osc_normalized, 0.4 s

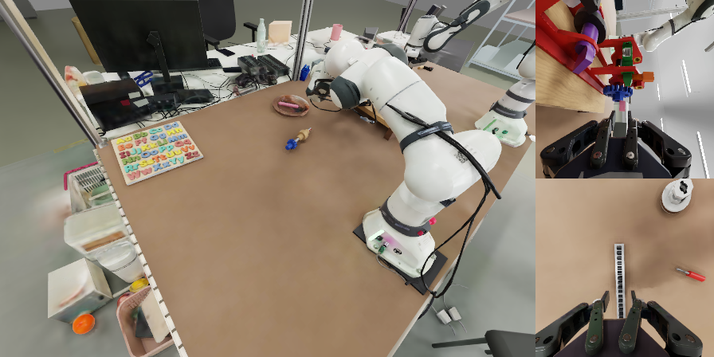R 554 -489 40, -3 -3 -100, 28 96 -4, 47. L 384 56 167, -92 -39 -7, -8 1 100, 28. Camera 4 1086 669, 47 -45 -76, -62 -78 7

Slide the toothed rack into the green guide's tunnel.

[0.000, -0.002, -0.083, 0.000, 0.000, 0.000, -0.04, 0.000, 0.000, 0.000, 0.000, 0.000, 0.000, 0.36]
